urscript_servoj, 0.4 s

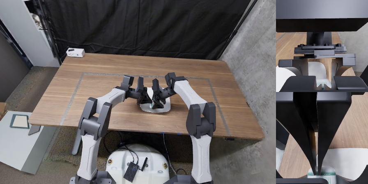R joints 12 133 116 -63 -47 -75, 446 -60 78, -4 73 -68, 100 2 -4, 58. L joints -17 125 91 -10 67 41, 441 -36 109, 0 -96 -28, -100 -1 3, 4. Camera -54 44 826, 62 0 -78, 4 -100 3
servoj([0.2055, 2.3209, 2.0159, -1.1032, -0.8141, -1.3027]) # right
rq_move(54) # right
servoj([-0.2964, 2.1901, 1.5901, -0.1812, 1.1644, 0.7096]) # left
rq_move(241) # left

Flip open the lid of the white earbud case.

servoj([0.2055, 2.3209, 2.0150, -1.1032, -0.8141, -1.3027]) # right
rq_move(193) # right
servoj([-0.2980, 2.2194, 1.5950, -0.1618, 1.1287, 0.7092]) # left
rq_move(238) # left
